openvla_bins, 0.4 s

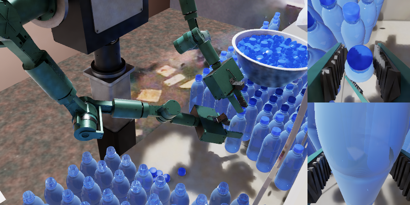R 308 101 1097, 93 19 31, 13 61 -78, 58. L 312 14 1034, 54 83 12, -62 49 -62, 31. Base. Camera 873, 0 -78 -62

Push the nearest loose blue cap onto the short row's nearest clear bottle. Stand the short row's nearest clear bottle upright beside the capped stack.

128 128 128 128 128 128 177 128 130 130 136 122 136 62 128 128 128
